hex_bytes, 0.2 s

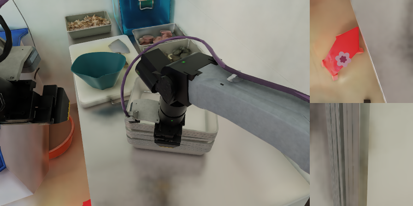R 33 443 348, -4 94 33, 11 -33 94, 67. L -222 286 254, 2 89 46, 100 -3 2, 93. Camera 595, 0 71 70, 100 0 0

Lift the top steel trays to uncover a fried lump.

7FB7FD80B8078067FF495800800800800800800000
